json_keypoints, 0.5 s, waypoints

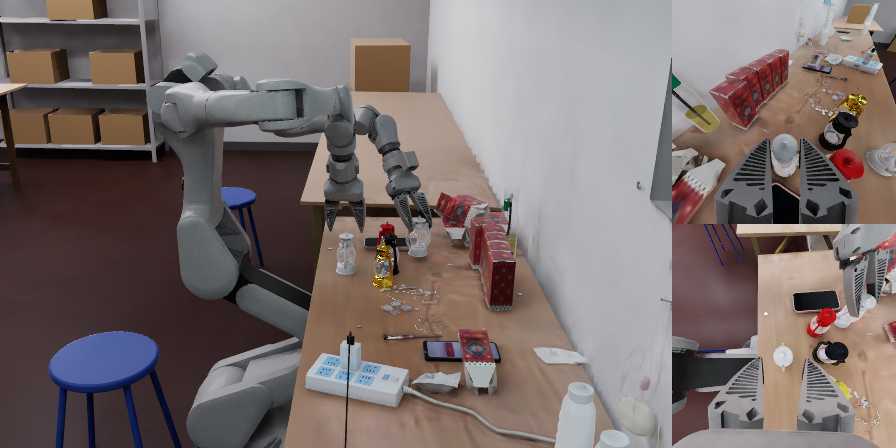R 374 21 141, 2 38 -93, 100 -4 0, 75. L 577 157 103, 36 -62 -70, -86 -50 0, 52. Camera 520 -1768 804, -9 93 -34, 100 10 0
{"right": {"points": [372.0, -24.4, 252.6, 326.5, 22.7, 141.4, 421.3, 18.6, 141.4]}, "left": {"points": [533.9, 231.1, 186.6, 546.2, 138.7, 103.0, 608.3, 174.8, 103.0]}}

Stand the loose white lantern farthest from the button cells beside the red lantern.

{"right": {"points": [371.6, -24.0, 252.6, 325.1, 23.2, 141.4, 421.9, 19.0, 141.4]}, "left": {"points": [535.0, 230.1, 176.6, 550.2, 139.3, 92.9, 607.1, 172.3, 93.3]}}
